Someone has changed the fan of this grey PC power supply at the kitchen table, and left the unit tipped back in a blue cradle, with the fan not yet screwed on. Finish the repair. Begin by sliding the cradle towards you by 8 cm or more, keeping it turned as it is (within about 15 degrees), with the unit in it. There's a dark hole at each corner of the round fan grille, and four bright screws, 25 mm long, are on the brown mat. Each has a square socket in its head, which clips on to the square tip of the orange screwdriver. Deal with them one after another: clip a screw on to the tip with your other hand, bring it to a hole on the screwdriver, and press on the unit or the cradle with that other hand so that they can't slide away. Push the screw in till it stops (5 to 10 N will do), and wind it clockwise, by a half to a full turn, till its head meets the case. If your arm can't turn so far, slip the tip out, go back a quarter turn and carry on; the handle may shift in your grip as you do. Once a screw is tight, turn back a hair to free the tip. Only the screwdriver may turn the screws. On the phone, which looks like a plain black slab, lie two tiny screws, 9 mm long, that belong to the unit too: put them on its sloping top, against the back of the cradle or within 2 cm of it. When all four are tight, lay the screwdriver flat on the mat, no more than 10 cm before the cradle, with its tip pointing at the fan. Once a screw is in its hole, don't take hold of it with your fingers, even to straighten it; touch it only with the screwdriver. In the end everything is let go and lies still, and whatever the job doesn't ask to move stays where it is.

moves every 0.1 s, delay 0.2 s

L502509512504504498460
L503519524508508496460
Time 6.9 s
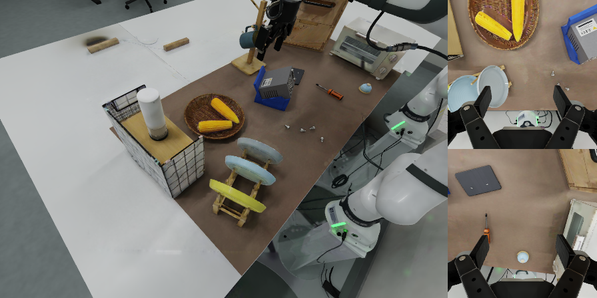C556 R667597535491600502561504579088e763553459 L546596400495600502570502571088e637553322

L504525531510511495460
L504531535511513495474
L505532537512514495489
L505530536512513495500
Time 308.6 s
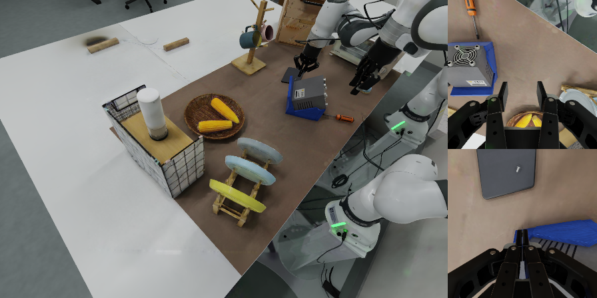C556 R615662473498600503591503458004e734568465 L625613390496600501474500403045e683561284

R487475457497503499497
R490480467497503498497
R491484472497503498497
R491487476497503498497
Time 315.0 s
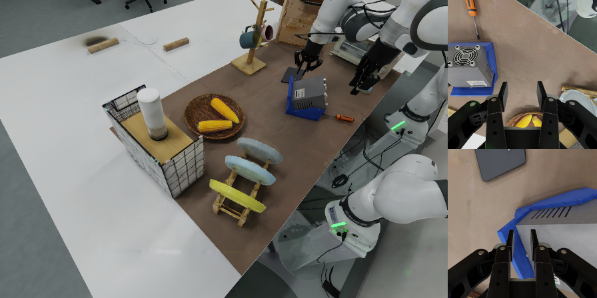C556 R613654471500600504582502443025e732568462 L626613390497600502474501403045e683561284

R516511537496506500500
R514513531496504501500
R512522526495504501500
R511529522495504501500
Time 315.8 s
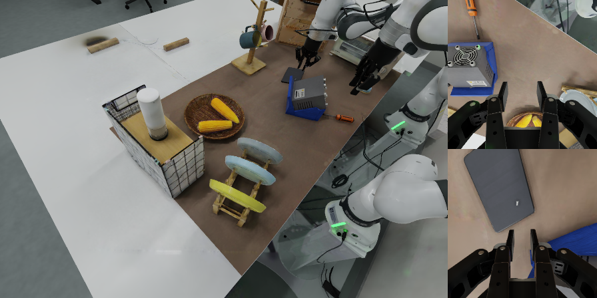C556 R621664491501600504574502432025e735567467 L626613390497600502474501403045e683561284

R498522504495503501500
R498522503495503501500
R497520502495503501500
R496517501496503501500
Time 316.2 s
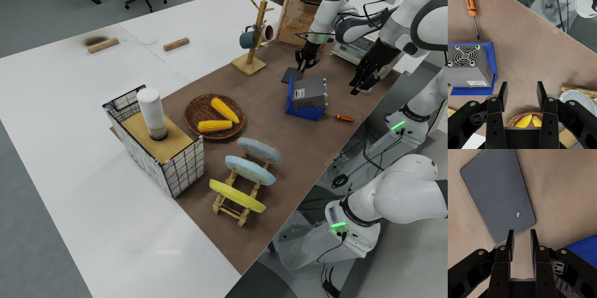C556 R623669494501600504572502431025e735568468 L626613390497600502474501403045e683561284

R495515500496502501500
R495514500496502501500
R495514500496502501500
R495514500496502501500
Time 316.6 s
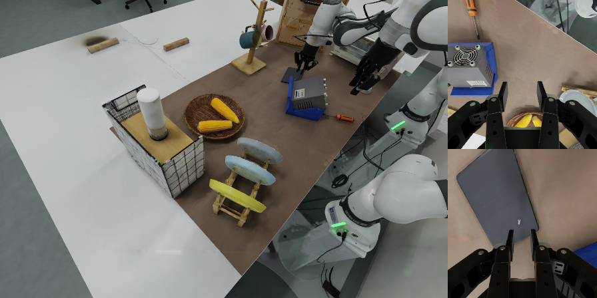C556 R623672495501600504570502429025e735569469 L626613390497600502474501403045e683561284

R495512499496501501500
R494509497496501501500
R494507497496501501500
R494506496496501501500
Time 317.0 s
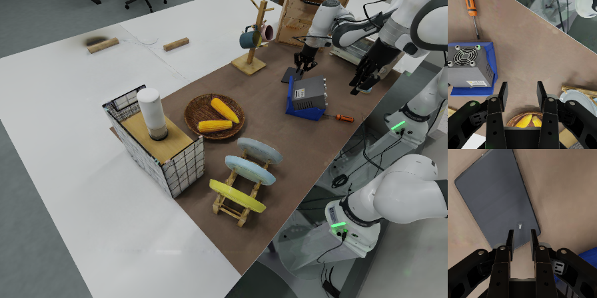C556 R624674496501600503570502428025e734569469 L626613390497600502474501403045e683561284

R494506496496500501500
R494506496496500501500
R494505496496500501500
R495504497497500501500
R495501498
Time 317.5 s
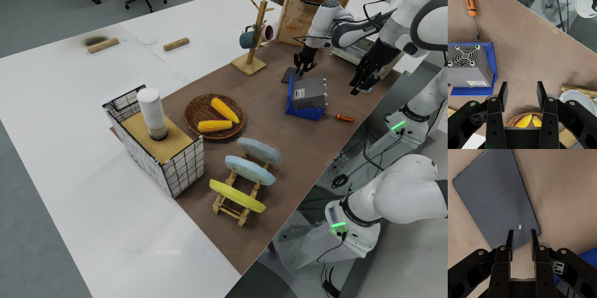C556 R623675496501600502569501427025e734569470 L626613390497600502474501403045e683561284

R496499499
R497498499
R498498499
hold
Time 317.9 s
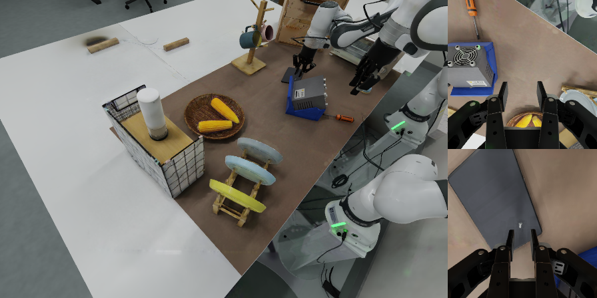C556 R622676495500600500568500427025e734570470 L626613390497600502474501403045e683561284

hold
R502500501
R502500501
R502500501
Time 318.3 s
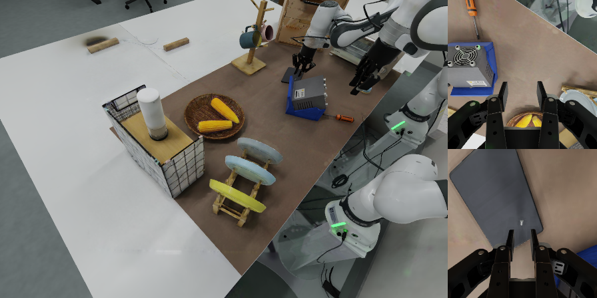C556 R622675495499600500569500428025e733570471 L626613390497600502474501403045e683561284

R502500500
R502500500
hold
hold
hold
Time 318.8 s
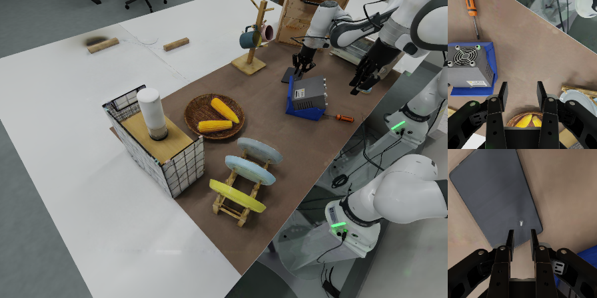C556 R622676495500600500569500428025e733571471 L626613390497600502474501403045e683561284

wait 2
R500512501500502500500
R500525501500503500500
R500526501500503500500
R499523501501503501500
R498517500502503501500
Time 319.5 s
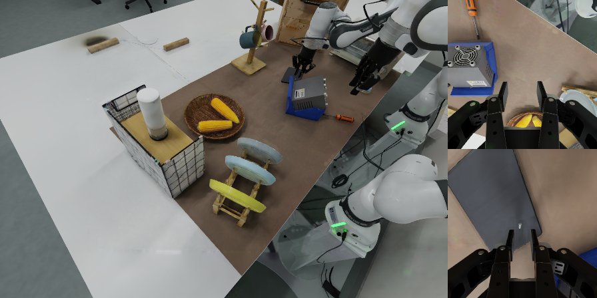C556 R623679495501600499569498427025e733571471 L626613390497600502474501403045e683561284

R497511500502502502500
R497508500503502502500
R497508500503502502500
R498507500503502502476
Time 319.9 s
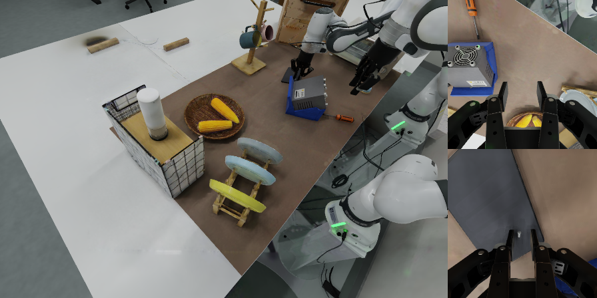C556 R623683495502600498569497427025e731573473 L626613390497600502474501403045e683561284

R498506500503502502476
R499505500503502502478
R499504501503502501494
R499504501503502501500
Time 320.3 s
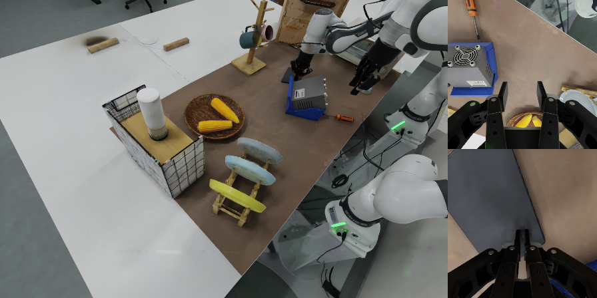C556 R622684495501600497569497427004e731573473 L626613390497600502474501403045e683561284

R499504501503502501500
R499504500503502502500
R499504501
R499504501
